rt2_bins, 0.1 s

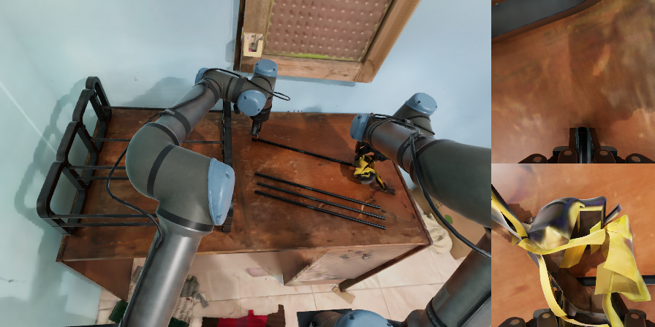R 569 -560 49, 4 11 -99, 30 95 12, 45. L 698 -161 16, -7 1 -100, 95 -32 -7, 10. Camera 4 8 856, 56 -12 -82, -7 -99 10

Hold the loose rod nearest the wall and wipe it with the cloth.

0 128 128 127 128 128 128 236 128 129 127 128 128 128 255
